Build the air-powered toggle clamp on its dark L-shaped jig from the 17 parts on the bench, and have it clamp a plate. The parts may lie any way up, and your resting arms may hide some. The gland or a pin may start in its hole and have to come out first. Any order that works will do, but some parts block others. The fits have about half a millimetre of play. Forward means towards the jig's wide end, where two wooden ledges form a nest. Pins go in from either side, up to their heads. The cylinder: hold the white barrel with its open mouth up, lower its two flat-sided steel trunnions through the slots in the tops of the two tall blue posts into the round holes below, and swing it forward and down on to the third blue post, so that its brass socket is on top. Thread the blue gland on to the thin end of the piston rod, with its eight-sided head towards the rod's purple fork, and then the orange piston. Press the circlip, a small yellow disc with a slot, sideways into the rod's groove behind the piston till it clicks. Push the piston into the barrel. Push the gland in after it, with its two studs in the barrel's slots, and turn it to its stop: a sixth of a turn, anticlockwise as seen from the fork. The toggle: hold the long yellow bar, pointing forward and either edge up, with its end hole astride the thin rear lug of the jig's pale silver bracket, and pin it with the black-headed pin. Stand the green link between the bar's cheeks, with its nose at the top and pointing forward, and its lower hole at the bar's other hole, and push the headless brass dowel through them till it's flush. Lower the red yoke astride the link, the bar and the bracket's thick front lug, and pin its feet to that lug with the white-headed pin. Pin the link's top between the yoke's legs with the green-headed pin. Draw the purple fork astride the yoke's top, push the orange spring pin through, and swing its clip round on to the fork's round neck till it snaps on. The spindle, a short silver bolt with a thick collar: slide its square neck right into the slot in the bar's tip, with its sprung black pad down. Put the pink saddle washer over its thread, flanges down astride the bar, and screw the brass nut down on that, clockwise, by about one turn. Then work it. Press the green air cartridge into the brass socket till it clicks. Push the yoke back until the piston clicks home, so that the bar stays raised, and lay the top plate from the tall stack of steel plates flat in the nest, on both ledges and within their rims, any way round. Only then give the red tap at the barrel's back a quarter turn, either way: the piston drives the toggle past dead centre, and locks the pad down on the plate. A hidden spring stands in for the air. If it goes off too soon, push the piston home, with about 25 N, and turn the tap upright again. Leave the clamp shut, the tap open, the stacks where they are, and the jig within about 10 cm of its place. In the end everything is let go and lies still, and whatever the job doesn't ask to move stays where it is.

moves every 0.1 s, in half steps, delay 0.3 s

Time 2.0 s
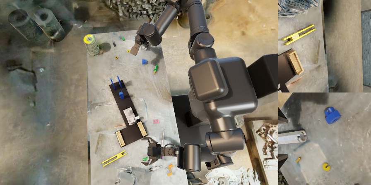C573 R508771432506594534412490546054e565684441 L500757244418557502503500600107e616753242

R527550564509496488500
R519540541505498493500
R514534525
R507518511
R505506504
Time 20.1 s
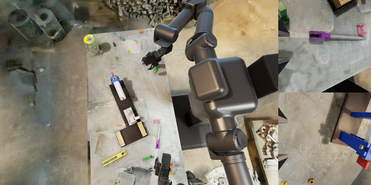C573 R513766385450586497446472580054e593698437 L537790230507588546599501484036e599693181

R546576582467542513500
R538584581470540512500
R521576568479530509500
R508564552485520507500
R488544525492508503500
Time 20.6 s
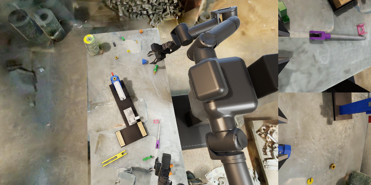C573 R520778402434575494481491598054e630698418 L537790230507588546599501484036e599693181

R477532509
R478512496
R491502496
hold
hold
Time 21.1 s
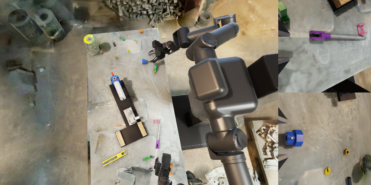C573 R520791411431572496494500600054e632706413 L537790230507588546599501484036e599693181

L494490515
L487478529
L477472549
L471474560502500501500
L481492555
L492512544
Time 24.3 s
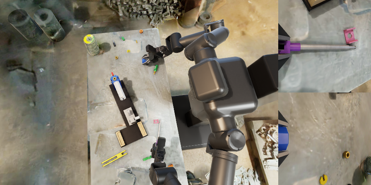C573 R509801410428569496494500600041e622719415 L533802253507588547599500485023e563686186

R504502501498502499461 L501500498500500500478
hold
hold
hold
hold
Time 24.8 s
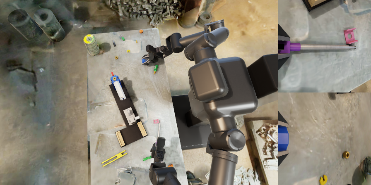C573 R509801410428569496494500600040e623718414 L533802253507588547599500485022e564686186

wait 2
R502476501 L502476501
R500452500 L502450501
R490432475508494507490 L490432505
R487430450516488515490 L482426508501498503490
R483428425524480526490 L462408520507494503490
R484430413531474535490 L447392531510490502490
R488442414533472536490 L428388539513484505490
R489452423533472536490 L418392546519482505490
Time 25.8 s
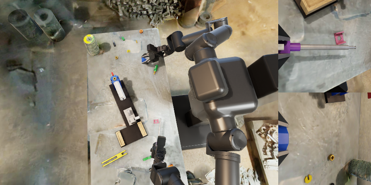C573 R507790406424566497491494599040e625714415 L532790253508588547599499485022e571682183

R490460430535472537490 L414410547522478504490
R490466436535472537490 L410426545522476504490
R488468440535472537490 L421450540518482503490
R487468444535472537490e474518512 L433468537514486503490
R489472444535472537490e472520511 L451480527508490501490
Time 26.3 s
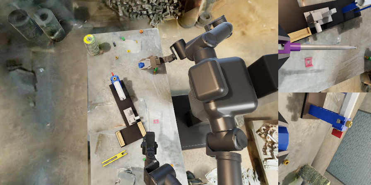C573 R503773388407536494477455587040e626712416 L515764264500579561600500501022e572677183

R488472448535472539490 L465486519504496501490
R486472446535472539490 L479494509
R486472446537472538490 L492498503
R487472444537472538490
R487470444536472539490
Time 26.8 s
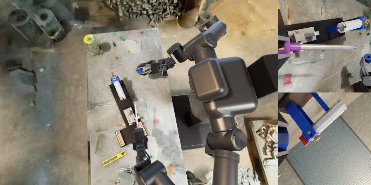C573 R500764372403504475482419556040e618716420 L500755273491572569599500513022e563674186

R487472444536472539490
R488472442536472539490
R487470437536474539490
R486468435536474539490
R485466426535472539490
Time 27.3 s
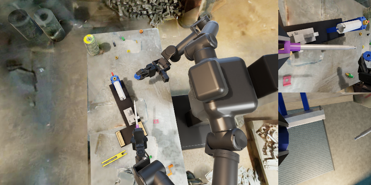C573 R497757359414486452501403525040e608720424 L499755273491572569599501513022e562674187

R484464419536472539490
R483460408533474538490
R484454400530476535490
R490462408521482525490
R494468421511488517490
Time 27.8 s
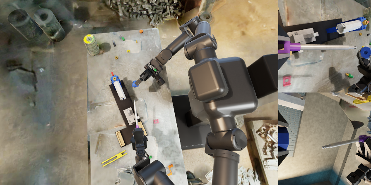C573 R494749338438481424537407493040e593725426 L499755273491572569599501513022e562674187

R500486438503494508490
R504496455
R505500476
R501500492
hold
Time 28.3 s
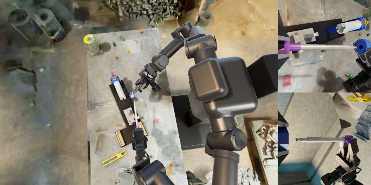C573 R492744320449483416552416485040e583732422 L499755273491572569599501513022e562674187

hold
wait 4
R505504482
R508510467500496500490
R508508469
R502504477
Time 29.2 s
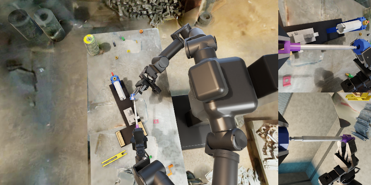C573 R493744317450483415552416486040e583734420 L499755273491572569599501513022e562674187

R502504477
R503506475
R501504485
R500500496
hold
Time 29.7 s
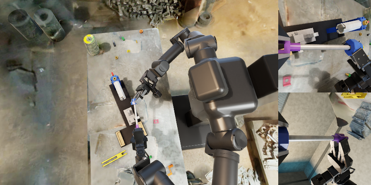C573 R494746310451483414552416487040e582738416 L499755273491572569599501513022e562674187

hold
R503504486
R504506472
R505508465
R505508465
R503506469
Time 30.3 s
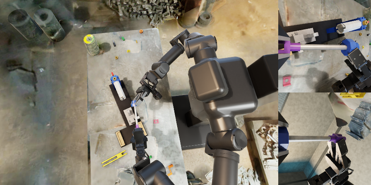C573 R494747307451483414552416487040e582740413 L499755273491572569599501513022e562674187

R503506475
R501504487
R501500496
hold
hold
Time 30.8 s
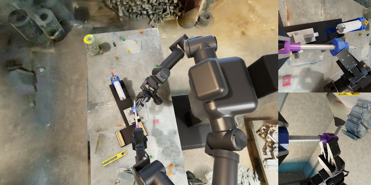C573 R495748299451483414552416487040e581744408 L499755273490572569599501513022e562674187

R500500500502500501514
R500500500502500501510
R500500500500500500509
hold
hold
hold
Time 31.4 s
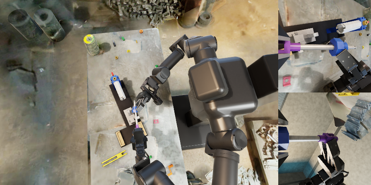C573 R495749299451483414552416486048e581744408 L499755273490572569599501513022e562674187

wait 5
R497494525
R494488549
R490484567
R491484569
R495490575
R497496580504502501500
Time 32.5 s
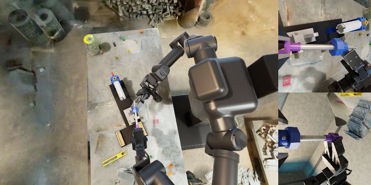C573 R495747303451483414552416487049e581741411 L499755273490572569599501513022e562674187

R502504603509504499495
R507510622511504498495
R514516632515504499500
R517518635518504498500
R519520636523506496500
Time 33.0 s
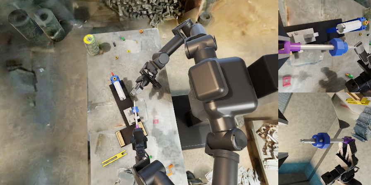C573 R494745324450484415552416485048e584728425 L499755273490572569599501513022e562674187

R522522634525508497500
R527522637526508495500
R529522639530510494500
R529518639533512498500
R529518637533512498500
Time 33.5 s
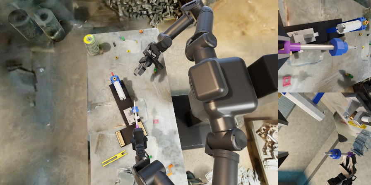C573 R498747358447497415551419471045e591702438 L499755273490572569599501513022e562674187

R531520638536514496500
R532522636538514495500
R534524635540514496500
R534526635542514497500
R534530635543514495500
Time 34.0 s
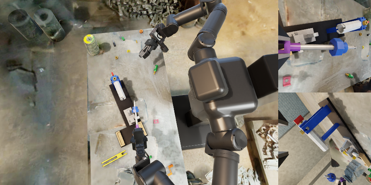C573 R506753396439525425544432441045e609690435 L499755273490572569599501513022e562674187

R533532634544516495500
R529536633544516497500
R528542630540514496500
R519548629538514495500
R514554627536512495500
